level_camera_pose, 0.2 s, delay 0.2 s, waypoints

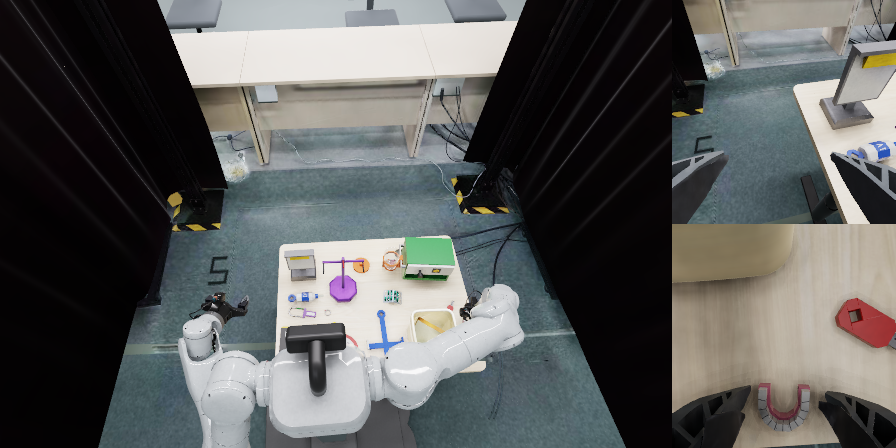R 499 1394 453, -17 98 1, 6 0 100, 57. L -383 1187 489, 15 61 78, 98 -1 -18, 79. Camera 1414, -1 83 56, 100 2 0
R625849363483598501506500600057 L404797372515561578598499482079

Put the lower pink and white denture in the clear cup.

R625850363483599501506500600057
